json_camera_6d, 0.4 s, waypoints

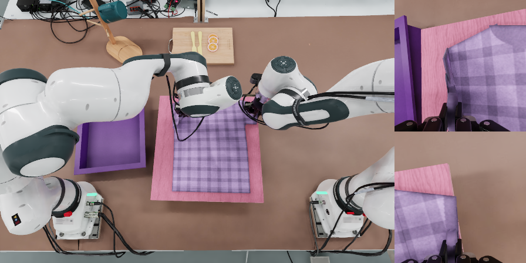R 254 -70 1010, 1 35 94, 99 14 -6, 12. L -61 -69 961, -47 15 87, 88 20 44, 12. Camera 1038, -1 -35 -94
{"right": {"position": [0.254, -0.070, 1.010], "rotation": [0.148, -0.926, 0.348, 0.989, 0.136, -0.058], "gripper": 0.012}, "left": {"position": [-0.061, -0.069, 0.961], "rotation": [0.104, -0.969, 0.224, 0.877, 0.195, 0.440], "gripper": 0.012}}

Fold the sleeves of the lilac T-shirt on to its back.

{"right": {"position": [0.254, -0.071, 1.010], "rotation": [0.159, -0.925, 0.344, 0.987, 0.145, -0.068], "gripper": 0.000}, "left": {"position": [-0.046, -0.077, 0.961], "rotation": [0.134, -0.972, 0.192, 0.867, 0.209, 0.452], "gripper": 0.036}}
